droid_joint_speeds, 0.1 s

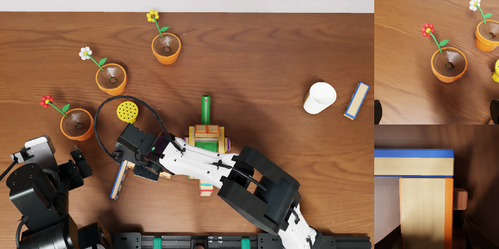R joints 61 123 81 -30 -5 -15, 224 153 17, 8 31 -95, 97 -25 0, 43. L joints 21 25 36 -47 1 0, 193 326 219, 75 30 -58, 37 -93 0, 90. Camera 24 31 901, 34 0 -94, 0 -100 0

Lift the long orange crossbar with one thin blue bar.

[-0.01, -0.16, 0.11, -0.15, 0.03, -0.09, 1.00, 0.00, 0.00, 0.00, 0.00, 0.00, 0.00, 0.00]
